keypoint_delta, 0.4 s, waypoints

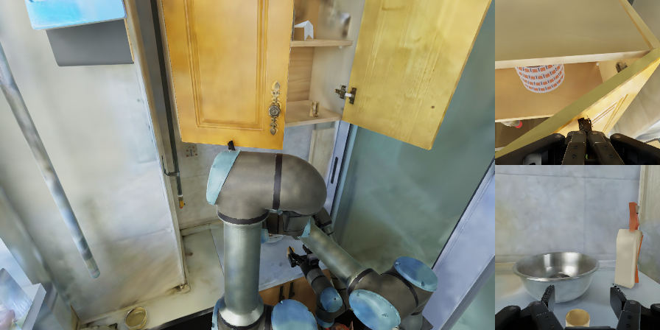R 244 930 832, -24 13 96, 97 -1 24, 66. L -55 326 721, -28 -76 58, -90 0 -43, 0. Camera 1055, 0 49 87, 100 0 0

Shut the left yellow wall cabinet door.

R498517497508498504500498500 L505500525496500498504500502
